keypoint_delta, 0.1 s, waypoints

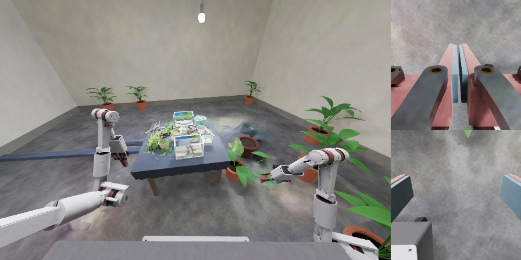R 411 580 354, -1 95 31, 100 1 -3, 78. L -407 513 422, -1 100 1, 100 1 1, 2. Base. Camera 716, 0 55 84, 100 0 0

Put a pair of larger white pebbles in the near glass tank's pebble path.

R500500500 L499500500506500500497500500 B509500491
